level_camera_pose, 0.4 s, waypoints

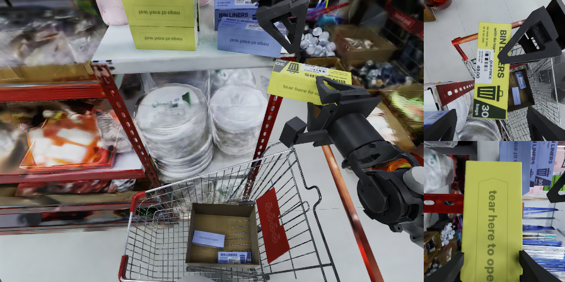R 197 259 313, -19 2 98, 0 -100 2, 46. L 136 173 353, 46 88 -14, -30 0 -95, 68. Base. Head 21 53. Camera 254, 0 80 60, 100 1 0
R549565328481502598500400502046 L534543338546588486470500405068 B500500500 E500500

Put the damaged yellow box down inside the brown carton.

R548565328481502598501400502029 L535543337546587485470500405070
